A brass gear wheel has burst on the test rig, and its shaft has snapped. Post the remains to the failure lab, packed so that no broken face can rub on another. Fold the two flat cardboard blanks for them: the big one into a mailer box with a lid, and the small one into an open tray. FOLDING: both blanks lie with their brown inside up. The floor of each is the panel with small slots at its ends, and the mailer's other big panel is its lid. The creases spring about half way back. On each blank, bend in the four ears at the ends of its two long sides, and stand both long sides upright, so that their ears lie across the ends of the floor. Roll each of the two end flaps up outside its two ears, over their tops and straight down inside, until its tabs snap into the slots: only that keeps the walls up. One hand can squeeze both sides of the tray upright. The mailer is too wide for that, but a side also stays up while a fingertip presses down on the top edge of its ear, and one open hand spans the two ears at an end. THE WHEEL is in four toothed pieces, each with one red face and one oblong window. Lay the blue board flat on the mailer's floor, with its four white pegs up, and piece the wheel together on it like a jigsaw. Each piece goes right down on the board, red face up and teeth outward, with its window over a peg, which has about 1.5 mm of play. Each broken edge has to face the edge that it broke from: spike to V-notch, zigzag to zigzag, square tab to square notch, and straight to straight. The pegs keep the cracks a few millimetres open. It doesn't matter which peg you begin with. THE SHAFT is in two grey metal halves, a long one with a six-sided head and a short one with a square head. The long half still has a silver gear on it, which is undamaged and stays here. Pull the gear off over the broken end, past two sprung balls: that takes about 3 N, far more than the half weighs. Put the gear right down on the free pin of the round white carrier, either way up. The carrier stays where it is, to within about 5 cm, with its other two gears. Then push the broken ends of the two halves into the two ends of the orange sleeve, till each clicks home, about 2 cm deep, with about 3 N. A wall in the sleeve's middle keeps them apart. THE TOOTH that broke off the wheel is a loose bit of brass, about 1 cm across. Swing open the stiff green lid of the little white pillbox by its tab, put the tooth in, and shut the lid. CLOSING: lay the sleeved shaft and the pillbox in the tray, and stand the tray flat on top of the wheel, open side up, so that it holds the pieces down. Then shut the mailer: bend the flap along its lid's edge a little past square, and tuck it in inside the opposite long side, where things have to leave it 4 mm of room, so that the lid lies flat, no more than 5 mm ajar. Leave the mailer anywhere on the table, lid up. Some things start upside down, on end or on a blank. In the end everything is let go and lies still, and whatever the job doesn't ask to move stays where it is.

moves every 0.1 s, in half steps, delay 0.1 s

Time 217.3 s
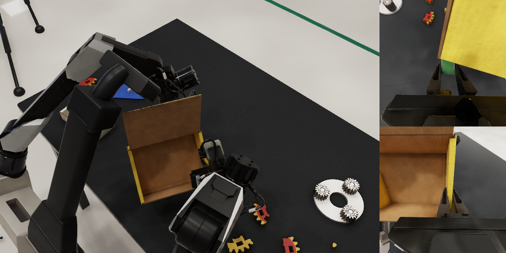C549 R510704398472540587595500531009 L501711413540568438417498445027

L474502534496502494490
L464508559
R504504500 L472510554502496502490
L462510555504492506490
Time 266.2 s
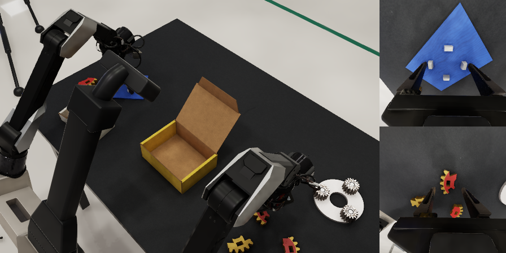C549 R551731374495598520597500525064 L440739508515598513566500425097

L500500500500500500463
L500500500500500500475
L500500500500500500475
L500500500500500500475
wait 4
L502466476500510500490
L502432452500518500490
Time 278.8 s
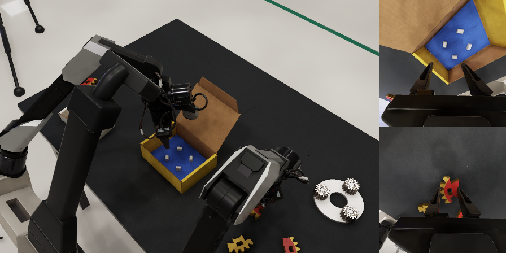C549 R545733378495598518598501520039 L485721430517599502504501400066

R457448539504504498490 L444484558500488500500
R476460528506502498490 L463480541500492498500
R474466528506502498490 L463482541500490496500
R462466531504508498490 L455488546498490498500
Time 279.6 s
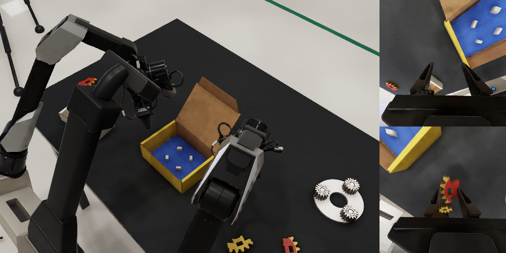C549 R531722388496598519599502513039 L469717446516599504518501402066

R441486545504504502490 L442496559502488500500
R468490528 L463492539500490498500
R466494529502502500490 L463492537500490498500
R456496533502508498490 L453496546500490498500
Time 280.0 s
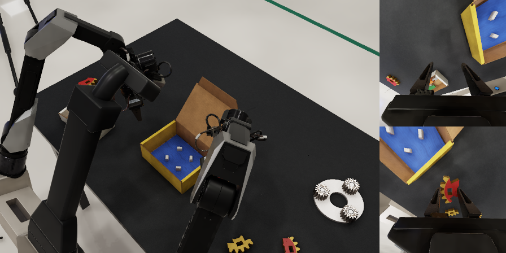C549 R522721395498598519600500508039 L460717455517599504525500403066

R441496545504504502490 L442496557502486500500
R466498531 L463494537502490498500
R466498531502504500490 L463494537502492498500
R457496535502508498490 L453498546500490498500
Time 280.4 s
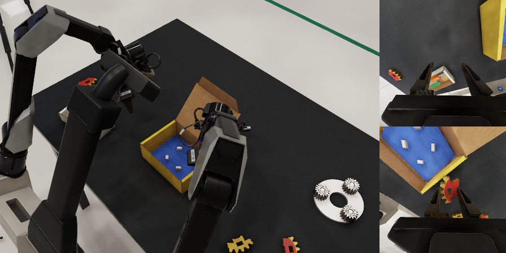C549 R514721400499598519600500504039 L452717463516598506531500405066

R441494545502504502490 L442498557502486500500
R464498531 L461496537502490500500
R464502531502504500490 L463496535502490500500
R455500536502508498490 L455498544500490498500
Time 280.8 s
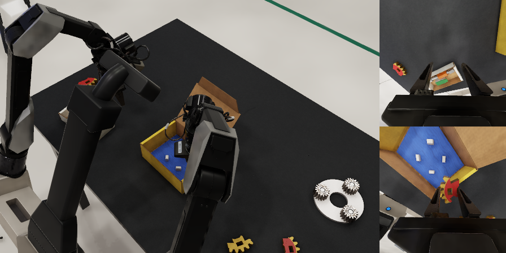C549 R505721407500598519600500500039 L444717471516598507538500407066

R439498545502504502490 L442498555502486500500
R462500531 L461498537502490500500
R464506531502504500490 L463500535502490500500
R456506533502508498490 L455504544500490498500
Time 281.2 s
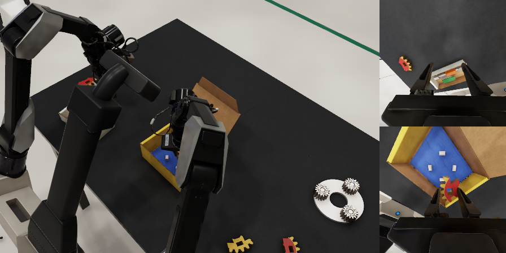C549 R497721412500598520600501497039 L436717479516598508544500410066

R439504545504504502490 L442506555500486500500
R460504529 L461506537500490502500
R468514525500504500490 L463516535500490502500
R466518527500508500490 L459524541500490500500
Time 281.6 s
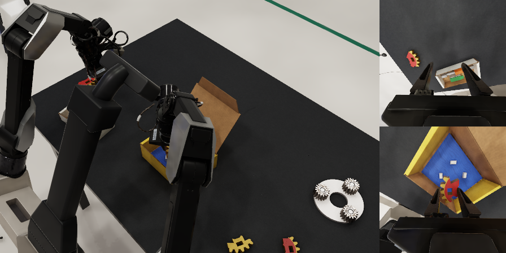C549 R488723418501598520600500492039 L427717487516598509550500413066

R455522536502506500490 L446528550500486500500
R470518522 L462522531498492500500
R487518511 L462526531498490502500
R500516504 L459532539500490500500
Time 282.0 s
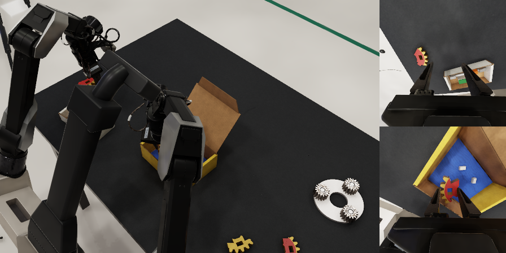C549 R482727423502598520599500489039 L420721495516598511556500417066

R504514504 L449536544500488500500
R504508502 L462530529498490500500
R502502504 L470524522498492500500
R502498506 L474520522498494500500
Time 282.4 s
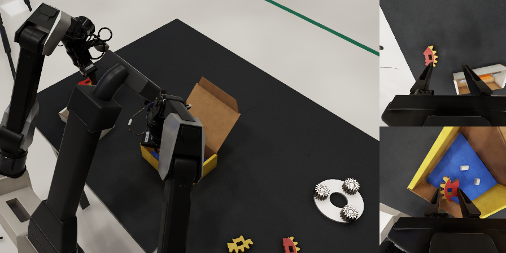C549 R482731422503598519599499488039 L413726502516598512561500421066

R502498504 L472518522498494500500
R502496504 L477518520
R502494504 L483512519502496500500
R502494506 L487510515
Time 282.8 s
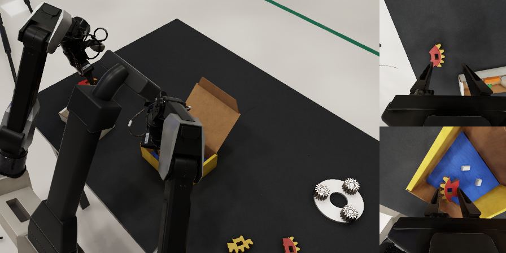C549 R482732422503598519599499489039 L409729505515598511563499423066

R502494506 L487508511500498500500
R502492506 L487508509500496498500
R500494506 L489508511
R500494506 L489506511
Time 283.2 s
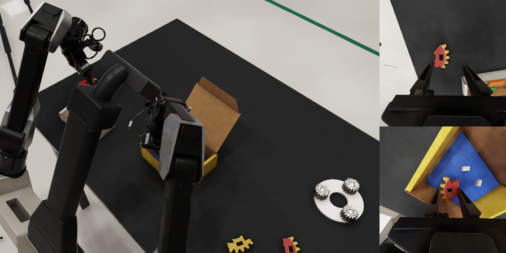C549 R482733422503598519599499488039 L407731508516598513565500424066

R502494504 L490506507
R502492504 L494502504
R500492504
R500490506
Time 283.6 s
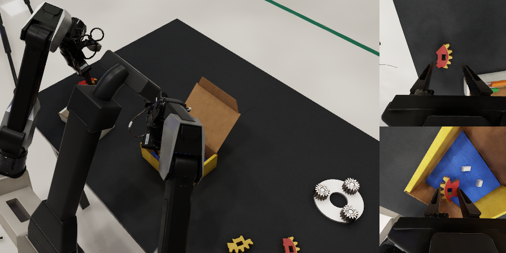C549 R482733422503598519599499488039 L405732509515598512566499425066

R502490506
R502492504
R500494502
hold
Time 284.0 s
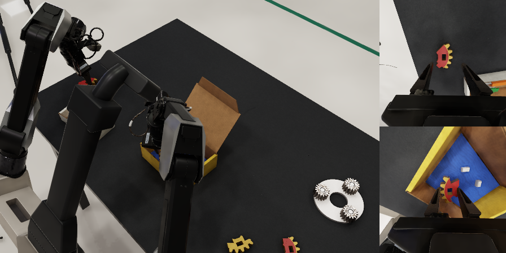C549 R482732423503598520599500488039 L405732509516598513566499425066

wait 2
R500502502
R502506504
R500510502
R500514500
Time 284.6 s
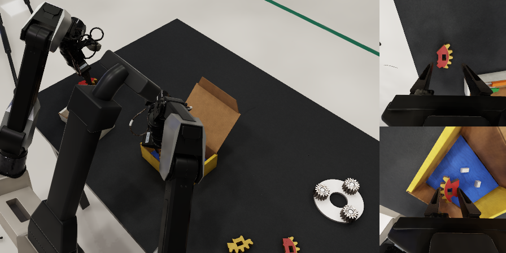C549 R483732423503598521599500488039 L405732509516598513566499424066

R498518498
R498520498
R498520498
R498522498
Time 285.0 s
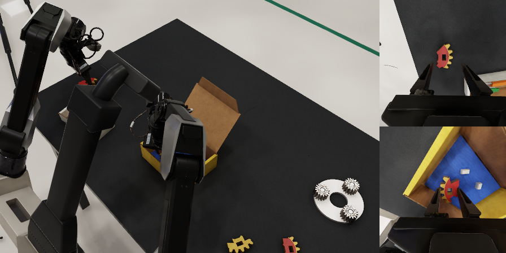C549 R483734424503598521599500488039 L405732509516598513566499424066

R498520498
R498514496
R498510496
R498506498
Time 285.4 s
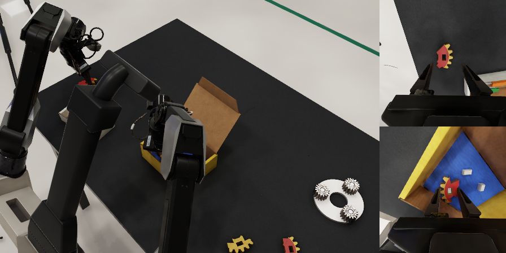C549 R483737424503598521599500488039 L405732509516598513566499424066

R498504498
R498504498
R498504498
R500504500
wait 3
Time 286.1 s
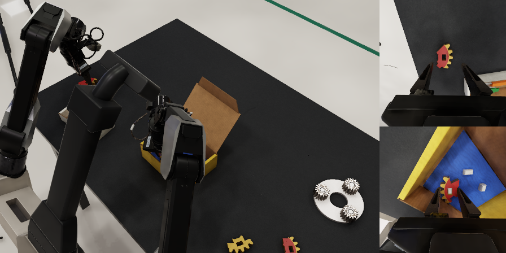C549 R483737423503598520599500488039 L405732509516598513566499424066

hold
hold
R500500500500500500514 L502516506498498500500
R500500500500500500508 L505534512
R500474500500502500505 L505548510
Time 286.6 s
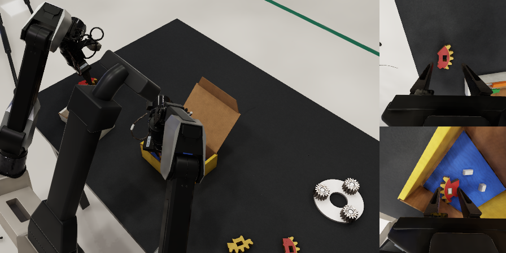C549 R483737424503598521599500488044 L405732510516598513566500425066

R502452498 L504550504
R500458502 L502536496
R504462502 L500518494
R506466500 L500508494
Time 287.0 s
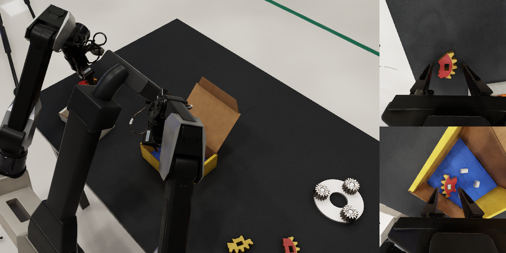C549 R482731424502598521599501488047 L406739512516598513566499425066

R504466502 L500504496
R502472502 L500504496
R502480500 L500504496
R502486498 L500502496
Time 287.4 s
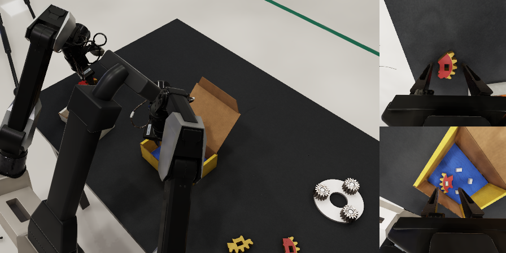C549 R484724424502598521599501488047 L406739512516598513566499425066

R500490498
R500490500
R500490500
R500490500
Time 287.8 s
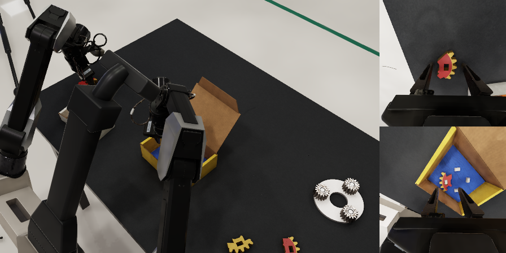C549 R484720424502598521599501488047 L406740511516598512566499425066

hold
hold
R498506498
R498506498
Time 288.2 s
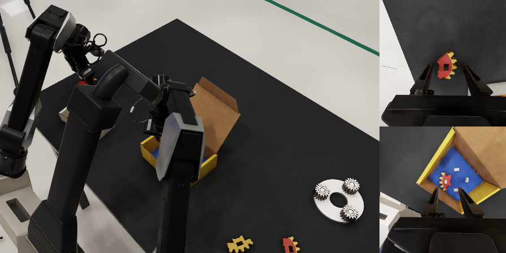C549 R484719424502598522599501487047 L406740511516598512566499425066

R500504498
hold
hold
hold
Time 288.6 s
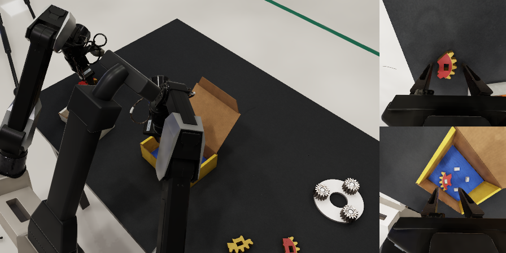C549 R484719424502598521599500487047 L406740511516598512566499425066

hold
L500500500500500500460
L500500500500500500460
L500500500500500500463
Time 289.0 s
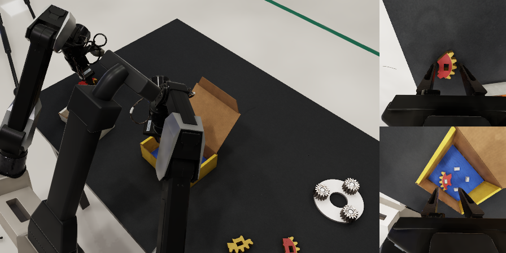C549 R484719424502598521599500488047 L406740511516598512566499425045

L500500500500500500476
L500500500500500500476
L500500500502500500476
hold
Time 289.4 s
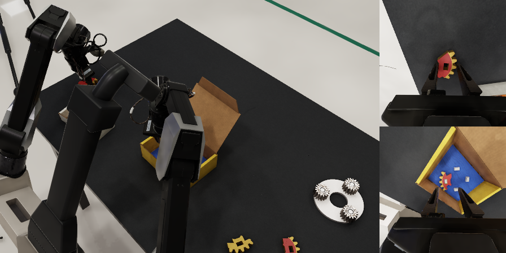C549 R484719424502598521599500488047 L406740511516598512566499425039

hold
hold
hold
R516502477500500500540 L504472498
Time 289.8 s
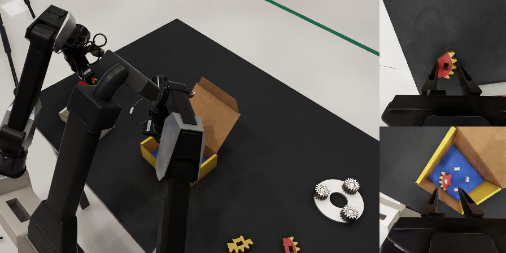C549 R484719424502598521599500488047 L406740511516598513566499425039

R534504451500500500540 L508444493
R551496434500500500532 L512420497
R539484455502500502513 L511432507508502497490
R535484455500498502505 L520442495506506498490
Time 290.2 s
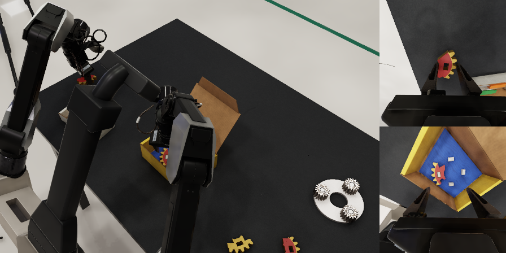C549 R489722417503598519599499488089 L407734509515598510567497426039

R538490449498494500500 L526444476504510500490
R545496434494492500500 L534436471504514500490
R531490460 L527448484506510500490
R531490460498498500500 L534470477506510500490
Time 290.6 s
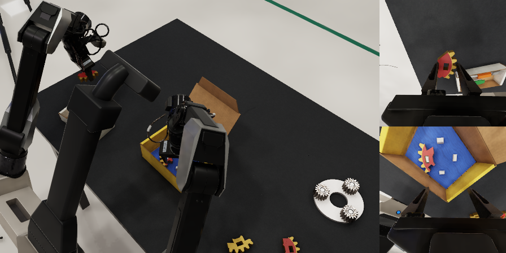C549 R497721405502599516600499492093 L411723504515598509563498422039

R536494451496494500500 L543484459504510500490
R545496436494494500500 L552486444502512498490
R529492460 L533486463504510498490
R529492460498496500500 L535488465504510496490
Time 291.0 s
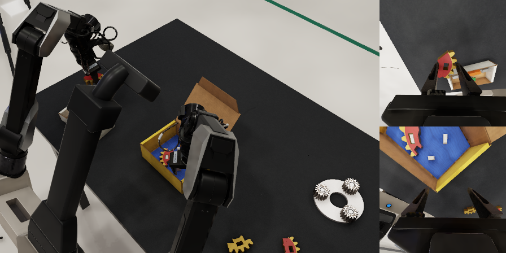C549 R504721396502599513600499495093 L419721496515599509557498418039

R534496449498492500500 L543492457504510498490
R545498436494494500500 L554492444502514498490
R529492460 L535490463502510498490
R529492460498498500500 L535490465502510496490
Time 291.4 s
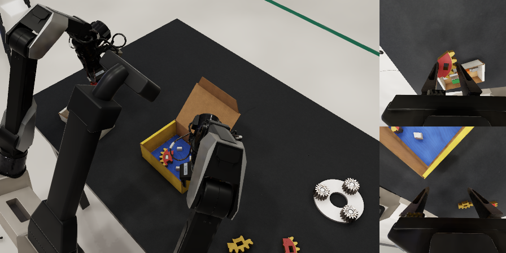C549 R511722386501600509600499500093 L426721488515599508552499415039

R534496447496494500500 L541492457502508498490
R545498436494494500500 L554492444500514496490
R527494460 L535490463502510498490
R527494460498498500500 L535492465502508498490
